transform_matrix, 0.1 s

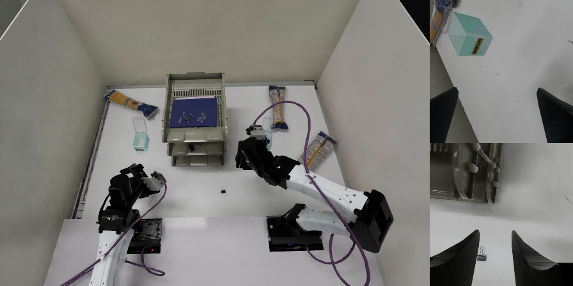R 235 -108 159, 73 25 -63, 12 -96 -25, 34. L 208 294 89, 86 -22 -46, -51 -42 -75, 85. Camera -169 -6 968, 50 0 -86, -2 -100 -1
right matrix: 0.669 0.120 0.734 0.235 -0.106 -0.962 0.253 -0.108 0.736 -0.247 -0.630 0.159; gripper: 0.034
left matrix: 0.032 -0.511 0.859 0.208 -0.882 -0.418 -0.216 0.294 0.469 -0.751 -0.464 0.089; gripper: 0.085

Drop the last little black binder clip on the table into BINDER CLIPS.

right matrix: 0.772 0.147 0.618 0.172 -0.030 -0.963 0.267 -0.061 0.634 -0.225 -0.740 0.110
left matrix: 0.031 -0.511 0.859 0.208 -0.882 -0.418 -0.217 0.293 0.470 -0.751 -0.463 0.089
